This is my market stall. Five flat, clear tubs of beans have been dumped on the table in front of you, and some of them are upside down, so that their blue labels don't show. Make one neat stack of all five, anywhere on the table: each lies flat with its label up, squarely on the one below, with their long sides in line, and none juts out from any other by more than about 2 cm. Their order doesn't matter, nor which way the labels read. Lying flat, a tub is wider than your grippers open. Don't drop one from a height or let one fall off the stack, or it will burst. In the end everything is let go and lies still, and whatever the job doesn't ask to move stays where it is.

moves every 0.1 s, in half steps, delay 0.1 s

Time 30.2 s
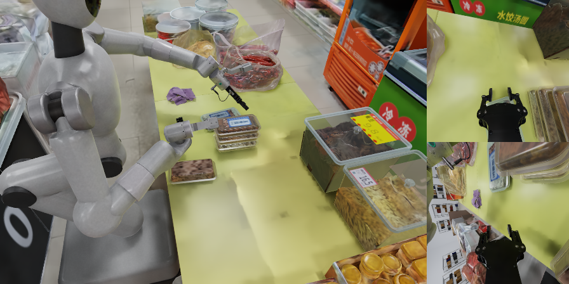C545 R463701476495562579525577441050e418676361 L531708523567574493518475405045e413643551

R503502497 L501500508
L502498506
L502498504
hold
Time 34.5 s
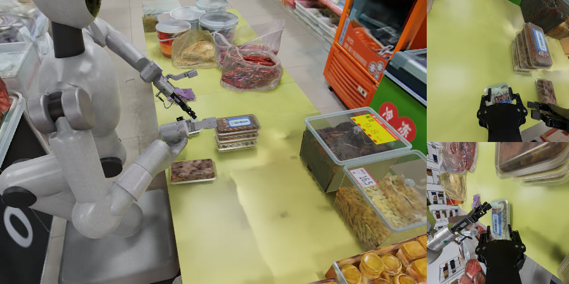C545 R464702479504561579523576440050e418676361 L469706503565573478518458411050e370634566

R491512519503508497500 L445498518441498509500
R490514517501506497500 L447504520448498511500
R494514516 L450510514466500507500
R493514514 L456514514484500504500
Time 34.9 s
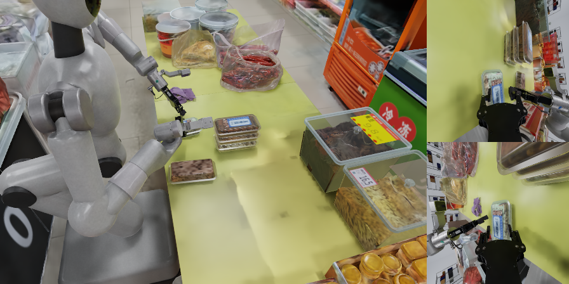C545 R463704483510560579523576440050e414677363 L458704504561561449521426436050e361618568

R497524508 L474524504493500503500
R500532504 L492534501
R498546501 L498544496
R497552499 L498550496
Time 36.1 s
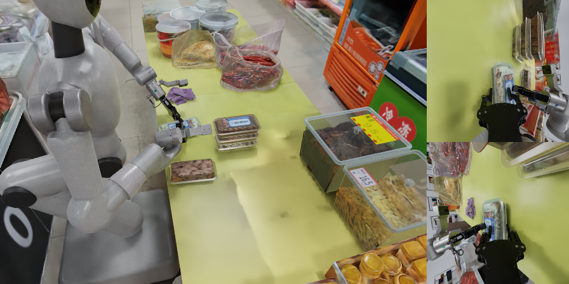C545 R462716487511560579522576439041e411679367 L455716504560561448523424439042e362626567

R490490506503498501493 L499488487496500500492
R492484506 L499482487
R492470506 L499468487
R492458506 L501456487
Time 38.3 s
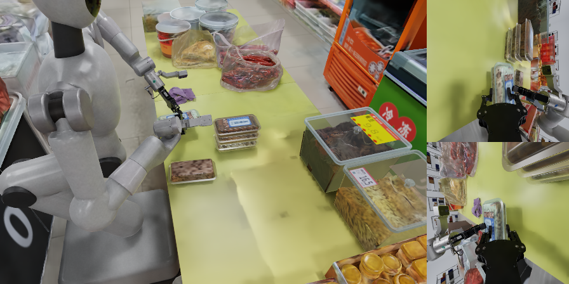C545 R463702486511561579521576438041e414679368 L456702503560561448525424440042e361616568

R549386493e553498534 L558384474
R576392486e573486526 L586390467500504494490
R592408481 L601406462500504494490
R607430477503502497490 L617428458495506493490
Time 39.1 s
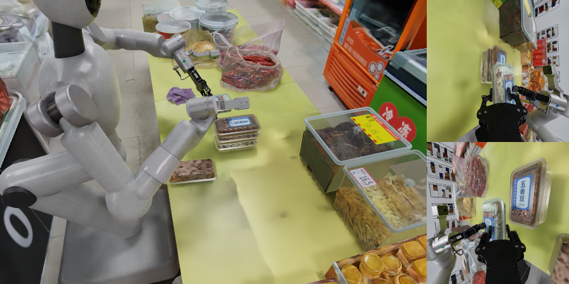C545 R499676475516561578517576437040e438671372 L493676493556562444520425437041e384643562

R604512470502516499500 L621510452495518498490
R583524476503510501500 L597522458496514500490
R567530485503504501500 L576528464497508499504
R538530493503502501506 L544528475497504499506e539522458
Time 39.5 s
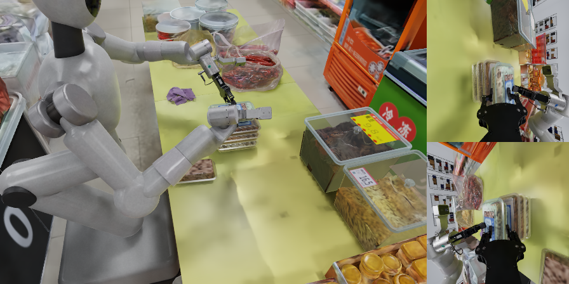C545 R519680468523560576512576436040e443668372 L515680486550561439513424436041e406652550

R518524497 L521524483e516520472
R504512500 L505512487
R497504503 L500502489
R495500504 L498500490
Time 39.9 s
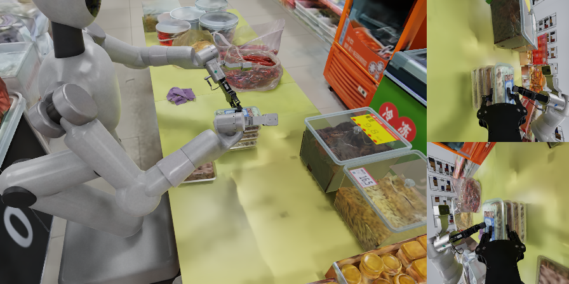C545 R523684467524560576511576436039e444667373 L519684485550560438513424436040e410654545

R495500504 L498500490
R496500506 L498500490
R496500506 L498500490
R497500503 L498500490
R497500503 L498500490
R495500504 L498500490
R495500504 L498500490
R495500504 L498500490
R498500505 L498500490
R496500506 L498500490
R497500503500498500514 L499500492498502501514
R497500503500498500511 L497500493498502501511
R500500494500500500507 L496500502498500501506
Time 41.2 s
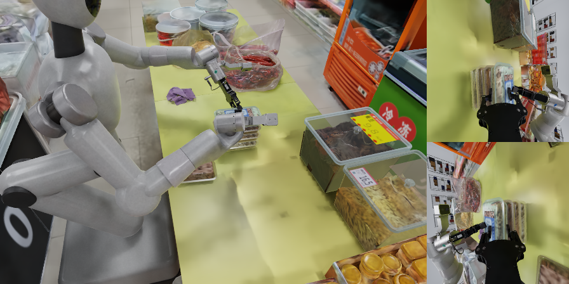C545 R523684467524560577512577437046e444667372 L519683484550560437512423437047e411654545

R504500483 L497502514
R506490478e506486474 L497490523
R509480475e512480471 L499480529
R504486462 L499456520
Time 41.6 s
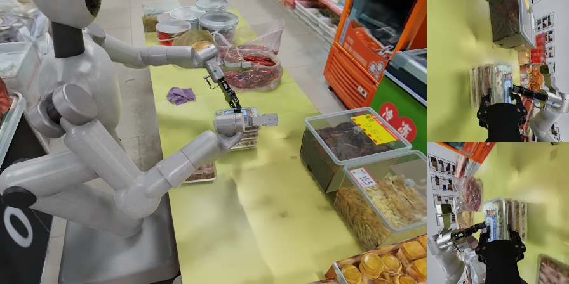C545 R522683466523559578511577438050e444666370 L518682485549559436512423438051e410654546

R492496456 L497438508
R471520425 L475424482504496494500
R453534403 L452424462505492491500
R440556391486502502500 L424464436502492490500e452536500
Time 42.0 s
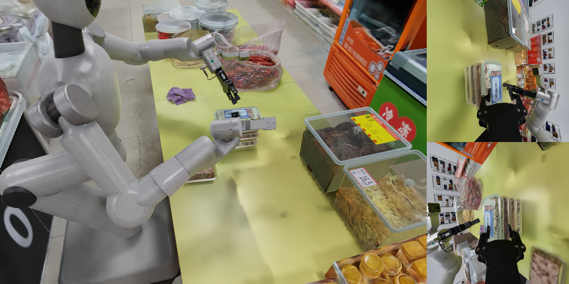C545 R518681456523558578513578438050e440665361 L514669482552559438512423437051e408652548

R431568392475500502500 L412502424502492490500e440556486
R430568399461500501500e448464417 L407538415501494493500
R431568405453502502500e463456427 L410550418501494491500
R433560415451500501500 L411570420500494496500
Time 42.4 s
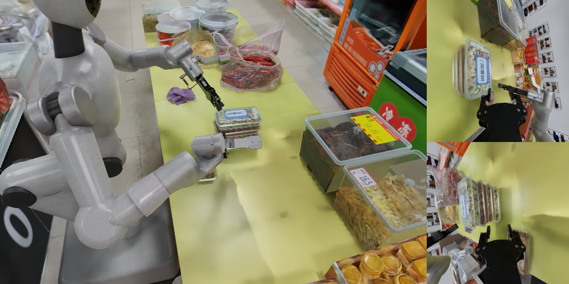C545 R504693437523572565512564424050e428662345 L498669466560555442509423437051e397661546

R432558420451498501500 L411582422500496496500
R432550424454498499500 L420594427501496497500e423548460
R431546427456500499500 L422602433500496500500e424542458
R432536435466500501500e484446457 L438602445
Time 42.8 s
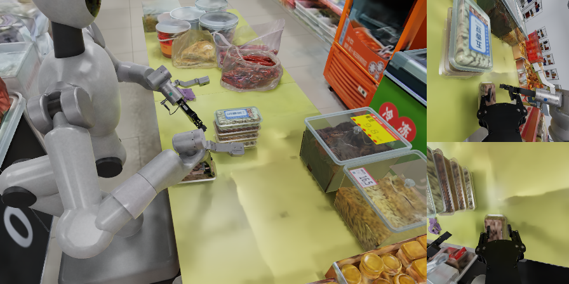C545 R491704421523590538512536407050e424654336 L482685451566552446507424436051e384670541

R436524444478498500500e484436450 L452602462
R456514451487500499500 L474582485
R466510464492500501500 L487562495
R485504478 L497532503e485506491
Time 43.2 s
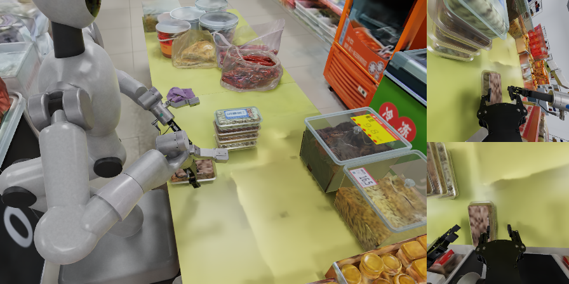C545 R479708413522594526512524404050e420645329 L474701444566552445508423437051e375673536

R498502486e500480489 L498516505e491504493
R505498491e502486495 L502506506
R505498491 L503504507
R504498494 L503506507
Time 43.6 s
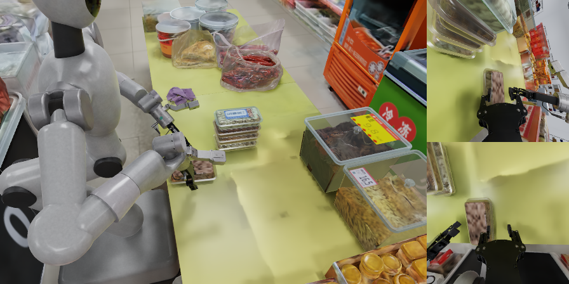C545 R477709411522594526512523404050e419642327 L474704443565552445508423437051e374674535

R504500494 L503506507
R505500496 L502504506
R503500497 L502502506
L502502504
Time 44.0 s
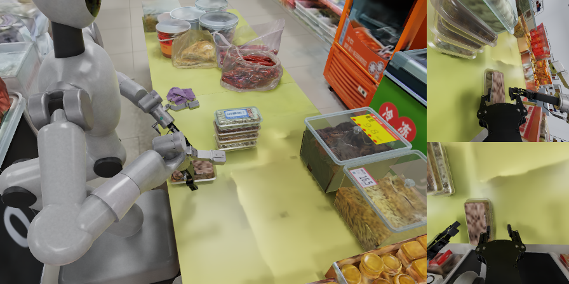C545 R478709411522594525512523403050e419642327 L474704444565552445509423437051e374674535

hold
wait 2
Re485522506
Re471548519
R493502505e463560526
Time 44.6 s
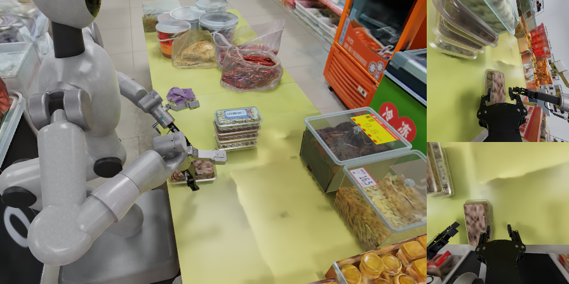C545 R478708410523594524513522403050e418644328 L474704444565552446509423437051e374674535

R497502503e464556528
hold
R502500495
R503500492
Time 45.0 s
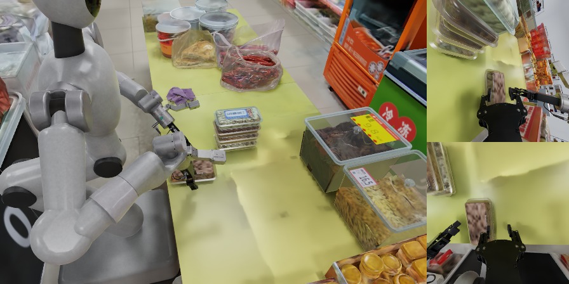C545 R478709411522594525512523403050e415651331 L474704444565552446509423437051e374674535

R500500496
hold
hold
R502514499 L500518500
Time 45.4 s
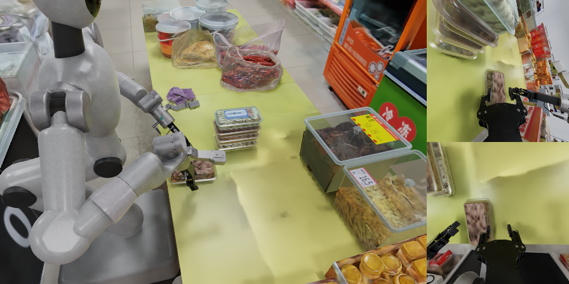C545 R478709411522594525512523403050e414653332 L474704444565552446509423437051e374674535

R501526502 L502536499501500497500
R495538504e502490495 L498550496
R496542506e505488491 L496552491
R501528502 L498538484
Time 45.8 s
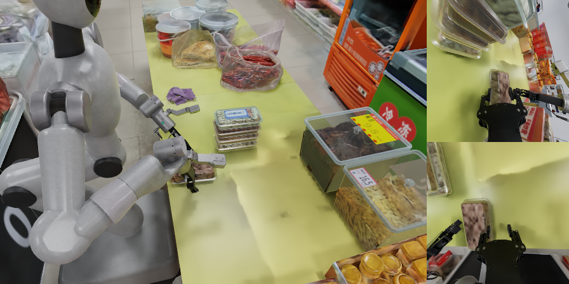C545 R478714411522594525512523403050e413654332 L475711444567552446507424436051e373674534

R498514510 L498522479
R498504516 L499506477
R498500516e515496500 L500500478
R501498508e516484491 L500492485
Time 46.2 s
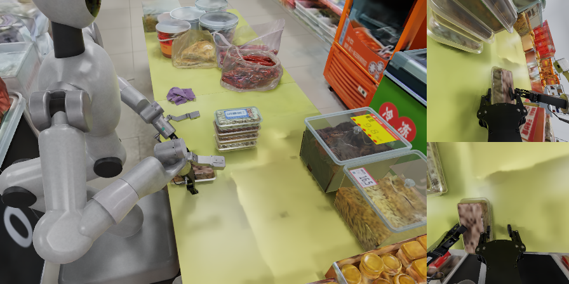C545 R477717413522594524512522403050e414654333 L475716442566552446508424436051e374676532

R501498502 L498484486
R500500496 L497468482
R500502489 L497458477
R500504485e499472483 L500448470e502512478
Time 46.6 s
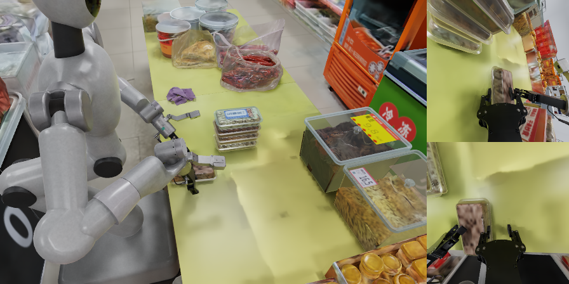C545 R478717412523594524512522403049e416651331 L475714441566553448509425435051e375676531

R499508483e501472482 L503444464e503514471
R499510483 L501444456496502500500
R499512483 L501448450
R498506484 L500452444495504498500
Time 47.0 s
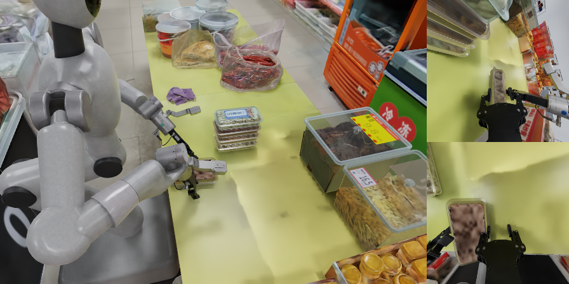C545 R479719408523594524512521403049e416647328 L476705436566554448509425435051e376678526

R496500484 L499456440495504498500
R497498493 L500462437
R498496496 L498466434
R499496492 L497480436
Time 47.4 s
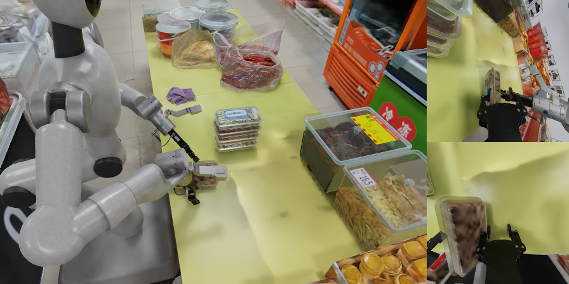C545 R479720403523595523512521403048e415643326 L478697426567552447508424436051e381681518

R499498483 L500490442e515510446
R500500478 L498496449e511508454
R501500476 L494502455
R500496470 L493498477
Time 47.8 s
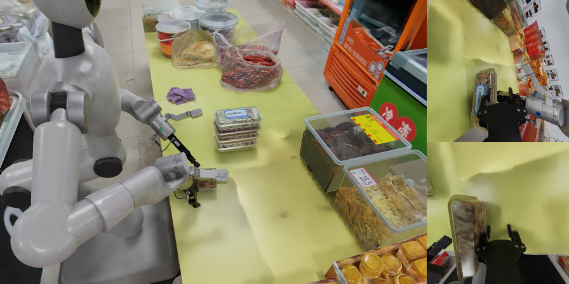C545 R480720400522594524512522403048e415637324 L479694416567551446507423436051e385683510

R502492462 L494490496
R501472461507502501500 L495492524
R502452462514502503500 L495500545
R495434467517498504507 L492516560
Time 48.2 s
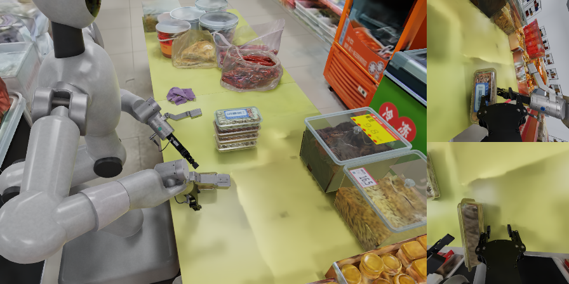C545 R481714395523592532510531405049e416620321 L478693417566552445507423436051e384683511

R491416473519494505507e534296545 L491524562
R505414496517496499519e478406520 L491530558
R511422541525500498516 L493526551
R501458560522500500510 L494516533
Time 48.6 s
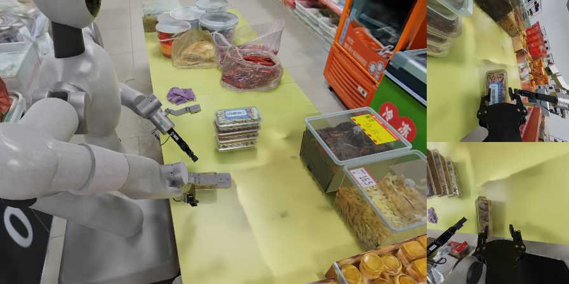C545 R479700395519586548510547412064e423588325 L476698429566551445507423437051e379681520

R496492558511500500500e491558478 L497508519
R492506549506500500500e493568477 L498502505
R498504538
R501504517
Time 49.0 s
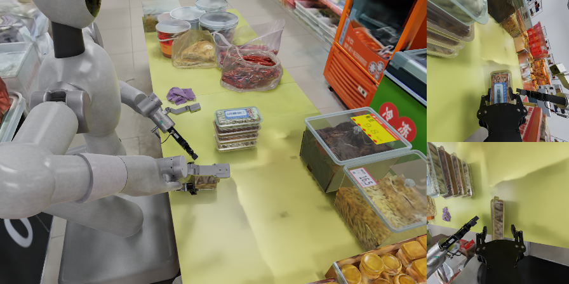C545 R479697405520582553510552415070e421594322 L476699433566552446508423436051e377679524

R499500509
hold
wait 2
R498516512501506502500 L507498501501506502500
R500532522501512502500 L514498503501512502500
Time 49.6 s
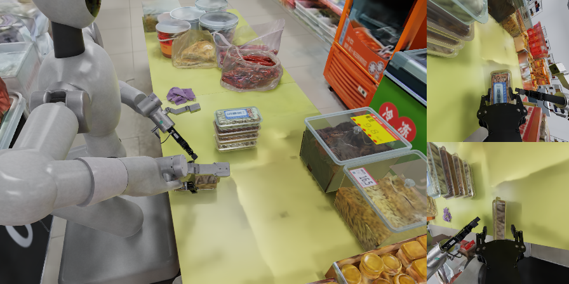C545 R479698406520582553509553416070e421599322 L476699432565552445507423436051e377679524

R496540528503508501494 L516498508502508499500
R495544526503502501494 L507500506
R498536516503502501488
R499522513503502501491
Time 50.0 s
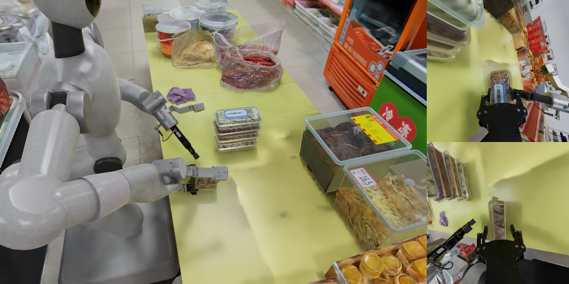C545 R479706410522582553506553415064e420612320 L477699433562552442505423436051e380679525

R499510498507500501494
R500500489513500501500
R501508471516502502500 L502502495
R499514466521500504500 L502504488
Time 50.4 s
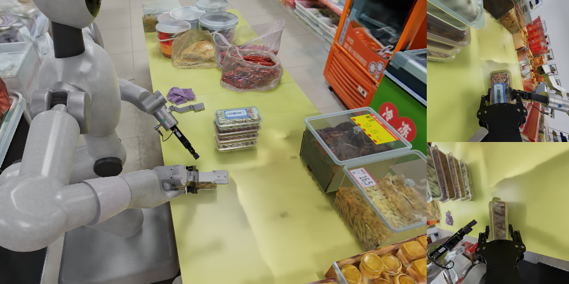C545 R479707411522577560506560420057e419613320 L477699433562553442505424436051e380679525

R500526459523500503500 L501506476
R500532459523502503500 L502508469
R498534468519502505506 L501512465
R500532478514502503506 L501514465
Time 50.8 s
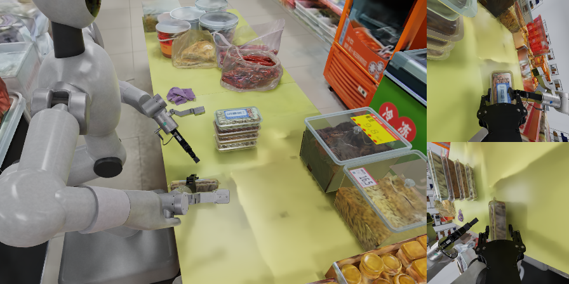C545 R479711404521566573505573432057e420611320 L478701429562553442505424435051e381680522

R500524489507502501500 L502512462
R499520492 L501510461
R500508485 L502510462e501510465
R501502476 L502510462e499508466
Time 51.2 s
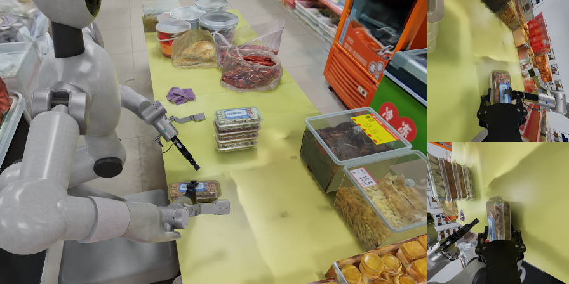C545 R479715402521562575504577436062e418616320 L478704422562553442504424435051e383681517

R501500465 L499510466
R502500462 L500510468
R503500464500500500488 L498508475
R501500465500500500488 L499504481
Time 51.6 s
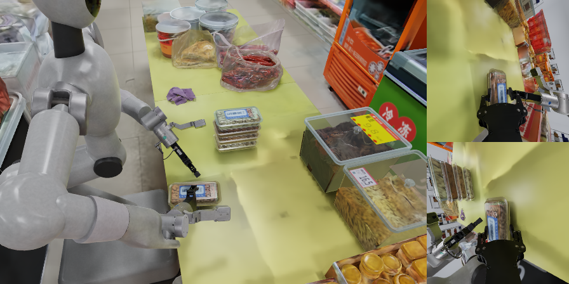C545 R480714396521562576504577436060e419613320 L479706416562553442505424435051e383683511

R499502477498500501492 L500500489
R500504489 L500498494
hold
hold
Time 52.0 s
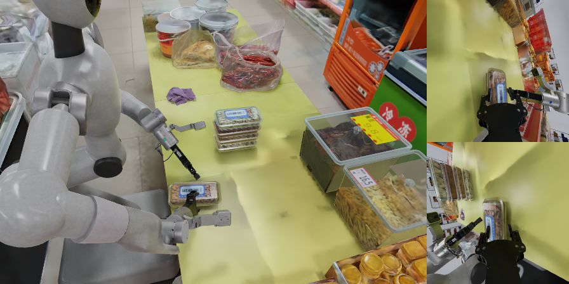C545 R480714392521562576504577436051e420611320 L479706415562553442505424435051e384683510

hold
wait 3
R496486500497496499500 L500498500
R492472497494490496500 L501496502
R498464496498506486500 L501492502
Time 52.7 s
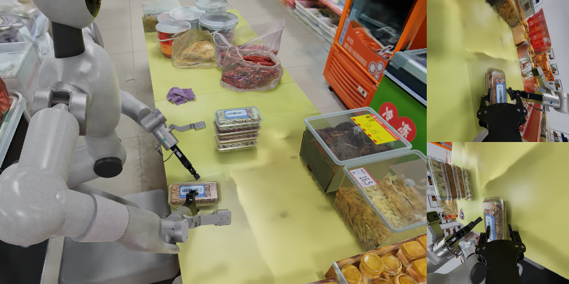C545 R479713392520563575506576435051e420608320 L479706414562553442505424436051e384683510

R503462497503524477500 L500488504
R492478497504532479500 L500490504
R496486500504536479500 L502496506
R494494502505528485500 L502504506
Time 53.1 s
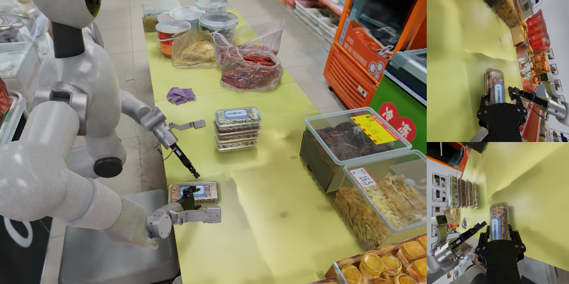C545 R481706391544556571507576436051e423598322 L478704414562552442504423436051e384683510

R494498502501520493500 L500508506
R497514503501510497500 L500522504
R496526506 L501534502
R501540502 L498548501
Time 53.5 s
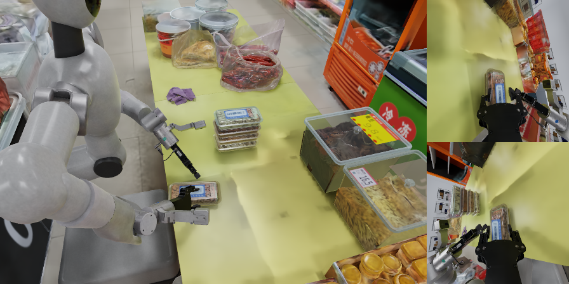C545 R480708391554552565504576436051e422600322 L479706415562552442504423436051e384683510

R501546502 L497554503
R501536508 L497542499
R501520513 L497526493
R502508516502500499491 L498510486498500501492
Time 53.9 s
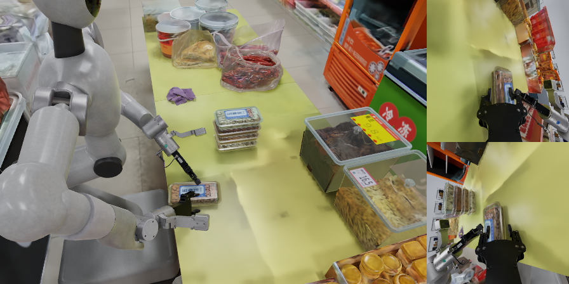C545 R480716392554553565503577436051e420609320 L479715414562552442504424436051e383683510

R501502517499500498491 L499506483497500499492
R504498514499500498485 L499504487500500500486
R502498510502500499490 L495500489500502500490
R500498506502500499492 L494498492498502501492e509498507
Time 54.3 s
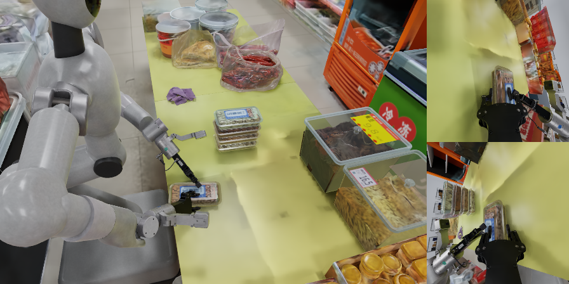C545 R480716394555553565504576435042e419612320 L480716413563552443504424436043e384683509

R499496507503500501492 L494496490498502501492e509498507
R499490507501500502492 L492490490500504500492
R499482507 L492484490
R499468507 L492468490
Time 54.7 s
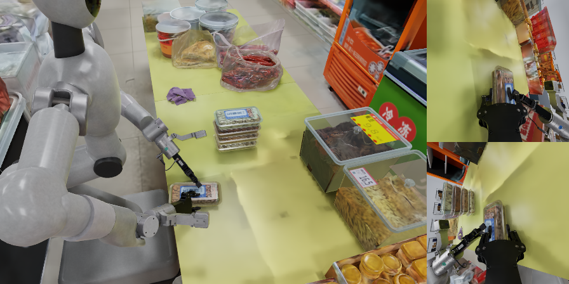C545 R480716394555553564503576435042e419611320 L480715413563552443505424435042e385683509

R499458509 L494458490
R501470508 L494470492
R501484508 L494486490
R501490508 L494492492
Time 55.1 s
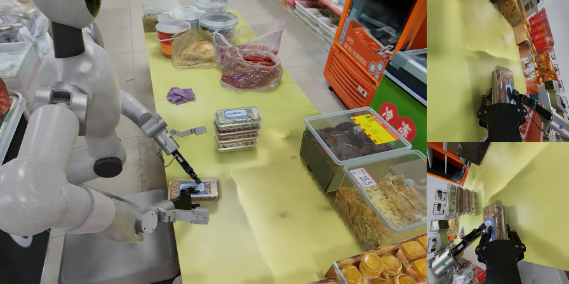C545 R480711394555554564502576435041e421605321 L480711413563553443505424435041e386683510

R501492508 L494492492
R501492508 L494492492
R501492508 L494494492
R501492508 L494494492
R501492508 L494494492
R501494508 L494494492
R501494508 L494494492
R501494508 L494494492
R501494508 L494494492
R501494508 L494494492
R504476514 L497478497
R506460519 L501462502
R520436537 L513438521
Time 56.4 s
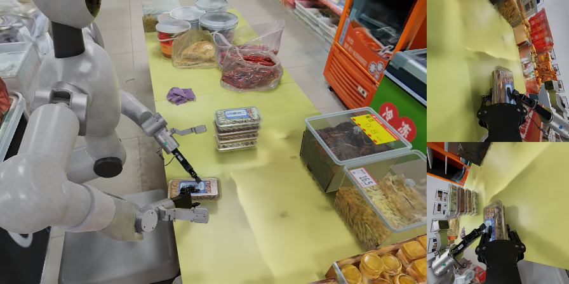C545 R480709395555554564502576435041e422603321 L480709413563553443505424435041e386682510

R530422557503496497490 L523422540497500499490
R545408577503494497490 L536408561497498497490
R549404588503492497490 L542406569497498499490
R555400596502492495490 L547404578497496497504
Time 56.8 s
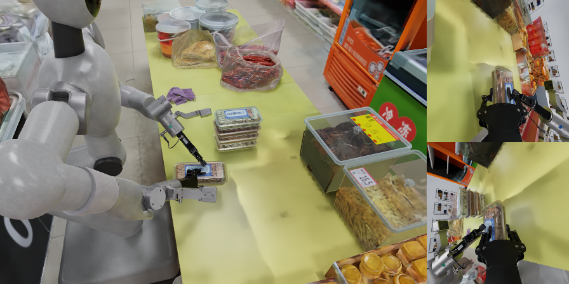C545 R487696405553554565502576435041e422598322 L486695424563554444507424435040e389681514

R557404600503492497490 L549406581498496496500
R557410606505492496490e484626483 L550412585498496496500e529486518
R558412608507494495490e489694500 L553414586498496494500e531486517
R563408617511494495504 L557418591496496495500
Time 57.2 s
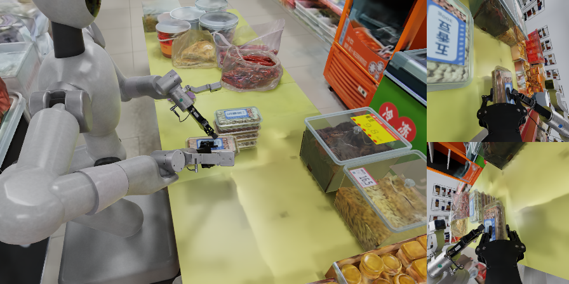C545 R498681423550556565505573432040e421612322 L496679443565554446509424435037e396678520

R562412617512494497500 L558420593497496497500
R562418624511492495500 L559430597498496496500
R564424627508492494500 L560438598498496496500
R562448628507492497500e598578626 L559462601498496496500
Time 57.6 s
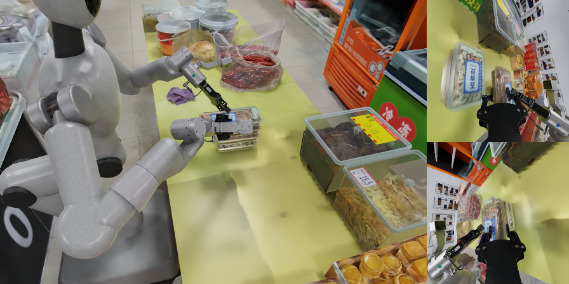C545 R511668444549555568508575434039e431646335 L508666463567553448511424436036e402673527

R562466628507492497500e586556629 L562482602498496496500
R540508602506494500500 L545522577
R522536575506494500500 L529548549
R503546544505494502507 L510554520499502503514
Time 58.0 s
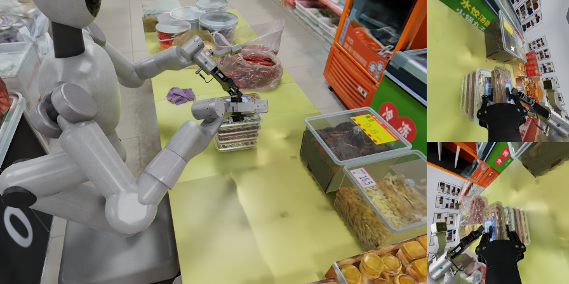C545 R523668463549553569510575435038e445657355 L519666483570552451512424436036e405668533

R493534525505496502500 L500542504
R492516512 L496522495498504501495
R492506508 L495510493498502501488
R492504508 L498504494498502501491
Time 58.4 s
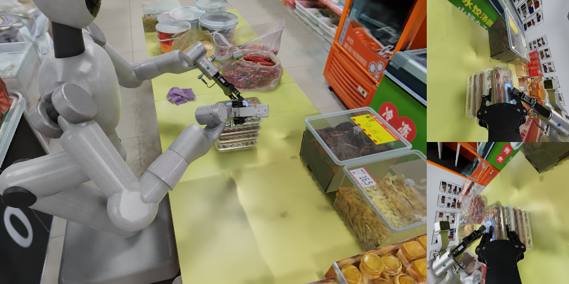C545 R524673466548552571511576436036e445659357 L520673485569552450512424437043e403669534

R492504508 L497500493498502501495
R492502508 L497500493498502501495
R492502508 L496500491498502501495
R492504508 L496500491500502500505
R492504508 L497500493
R492502508 L496500491
R492502508 L497500493
R492504508 L497500493
R492504508 L497500493
R492502508 L497500493
R492502506501498502514 L497500493498502501514
R493502505501498502514 L497500493498502501510
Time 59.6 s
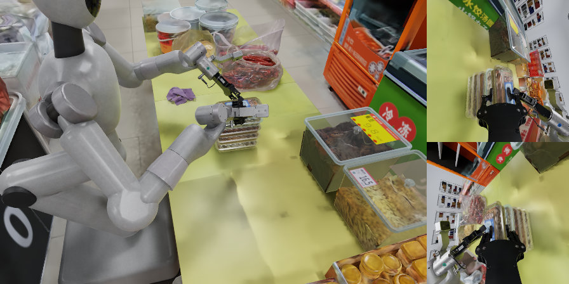C545 R524673466548552571511576436038e445659357 L520673485569552450512423437043e403669534

R495502498501498502509 L497500503500502500506
R501502487 L499500518
R504490479 L500488526
R507478475 L500478530
